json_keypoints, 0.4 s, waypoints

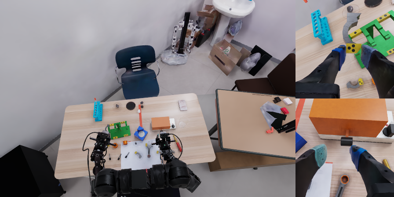R 297 -147 97, 84 4 -54, 3 -100 -1, 33. L 322 235 211, 86 -12 -49, -30 -90 -31, 21. Camera -42 -37 1251, 50 -3 -87, -11 -99 -2
{"right": {"points": [196.6, -151.7, 161.8, 296.4, -120.9, 97.1, 298.3, -173.9, 96.5]}, "left": {"points": [218.1, 249.1, 270.2, 315.4, 216.2, 205.0, 327.8, 252.9, 217.7]}}

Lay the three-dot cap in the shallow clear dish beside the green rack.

{"right": {"points": [196.9, -153.5, 135.2, 299.6, -129.6, 71.9, 297.9, -183.4, 71.7]}, "left": {"points": [232.0, 270.3, 249.3, 329.4, 252.8, 180.7, 333.9, 271.8, 185.1]}}
